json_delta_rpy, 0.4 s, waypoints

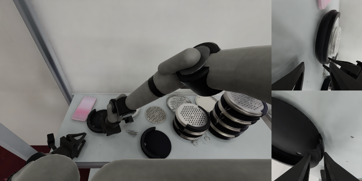R 386 194 31, 11 44 -89, -89 -36 -29, 21. L 340 284 34, 79 -45 -42, 37 -20 91, 39. Base. Camera 65 63 618, 71 -2 -71, -1 -100 2

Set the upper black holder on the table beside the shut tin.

{"right": {"grip": 0.40}, "left": {"position": {"x": 0.1, "y": -0.1, "z": 0.1}, "grip": 0.44}, "base": {"forward": -0.1, "left": 0.0, "turn_left": 0.0}}
